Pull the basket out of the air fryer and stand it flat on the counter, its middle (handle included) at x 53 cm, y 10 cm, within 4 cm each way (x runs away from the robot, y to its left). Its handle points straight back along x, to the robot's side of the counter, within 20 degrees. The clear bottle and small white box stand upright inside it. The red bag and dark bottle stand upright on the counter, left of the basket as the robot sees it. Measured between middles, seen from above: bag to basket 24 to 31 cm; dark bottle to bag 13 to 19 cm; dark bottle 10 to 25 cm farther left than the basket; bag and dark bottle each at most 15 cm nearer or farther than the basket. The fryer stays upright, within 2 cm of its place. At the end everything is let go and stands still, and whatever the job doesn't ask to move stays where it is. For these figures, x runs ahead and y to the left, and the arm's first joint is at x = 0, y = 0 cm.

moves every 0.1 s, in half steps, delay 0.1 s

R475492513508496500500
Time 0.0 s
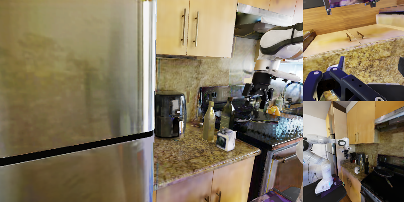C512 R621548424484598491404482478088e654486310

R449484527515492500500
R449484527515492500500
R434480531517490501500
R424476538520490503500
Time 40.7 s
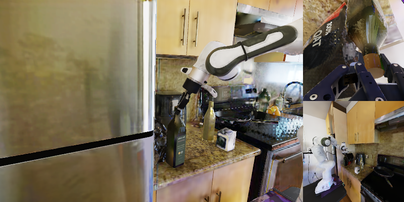C512 R529554428458590508484501401032e652475353

R472512512499492502490
R476510509499494502490
R479506506497494503490
R479504506497494503490
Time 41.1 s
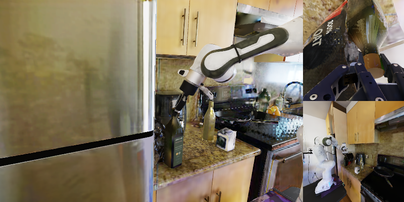C512 R527557430458590508484501401032e649474355

R479504506497494503490
R479506506499494502490
R480504504499494502490
R484502501499494502490
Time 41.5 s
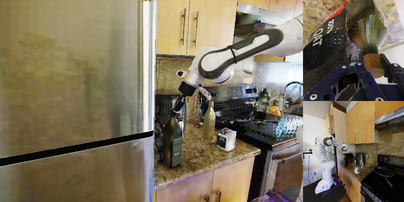C512 R526558432458590508484501401032e646474356

R487502498497494503490
R489502497497494503490
R491502496497494503490
R493502496
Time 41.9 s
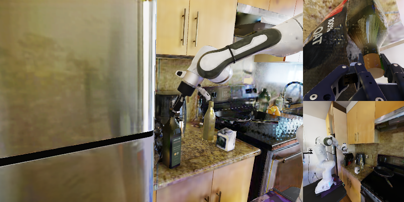C512 R525558432457590507485500401032e645474357

R495502497
R497502497
hold
hold
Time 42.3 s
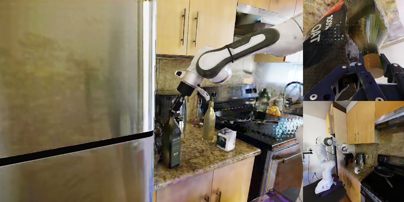C512 R524557432456590506487500401032e645474357

R502502499
R504504499
R504504499500500500526
R504502499500500500526
R503502497500500500526
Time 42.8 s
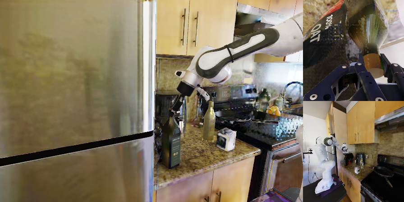C512 R523556432456589506487500401040e645474357

R507512494499500498519
R512526490498500494510
R514530490498500494500
R512526490
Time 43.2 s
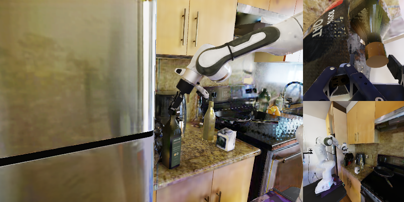C512 R523555432455589506487500401059e645474357

R509520493
R506512498
R502504501
R501500504
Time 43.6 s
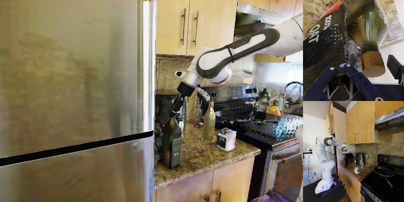C512 R524558431456590505487499401059e645474357

R501498504
R501498504
R515468502502500499516
R529438500500502500516
R555404511498510499527
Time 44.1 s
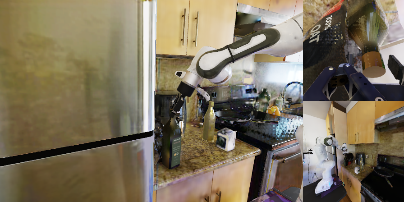C512 R525556431457590506488501401070e647474356

R576378520496520499518
R584392539495530497513
R581416550495536495508
R564448548494536493500
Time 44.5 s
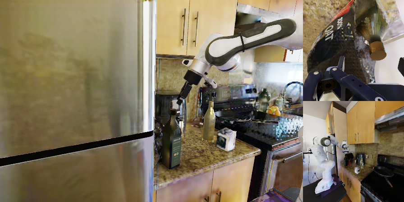C512 R536541437458590511476500403088e653475352

R546488558492538494500
R532516568491540492500
R521530567491536492500
R513542575493536491500
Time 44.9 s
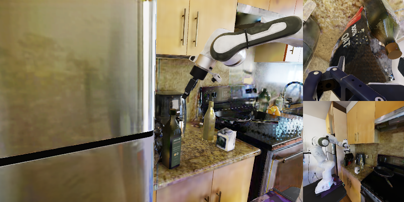C512 R543541445462591515460498409088e653475350

R505550582496538493500
R500556587496538495500
R496540568499528496500
R497540570499530496500
